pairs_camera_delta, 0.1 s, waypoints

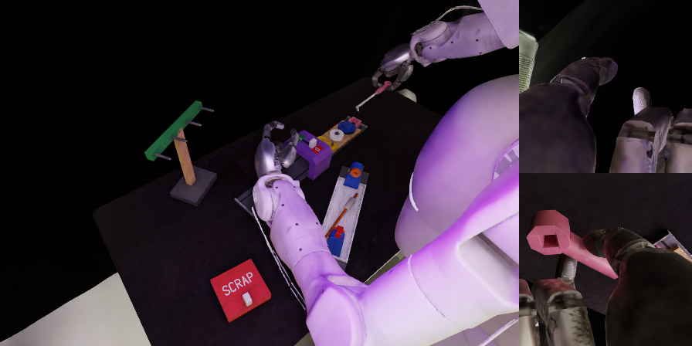R 454 -311 1088, 3 64 76, 65 57 -50, 13, tips -52 -85 193, -47 -102 193, -28 -77 100, -9 -79 93, 10 -87 83. L 77 -118 810, 59 -65 48, -79 -37 48, 26, tips -49 79 196, -48 113 196, -23 75 103, -3 77 97, 16 85 87. Camera 703, -1 -66 -75

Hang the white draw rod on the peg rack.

R: position x=-18 y=+5 z=-5 rotation rx=+0.5 ry=+0.4 rz=+0.2 grip=-13 thumb thumb_x=+0 thumb_y=+0 thumb_z=+0 index index_x=+0 index_y=+0 index_z=+0 little little_x=+0 little_y=+0 little_z=+0 | L: position x=+0 y=+0 z=-1 rotation rx=+0.0 ry=+0.1 rz=-0.1 grip=-1 thumb thumb_x=-1 thumb_y=-1 thumb_z=+0 index index_x=+0 index_y=+0 index_z=+0 little little_x=+0 little_y=+0 little_z=+0
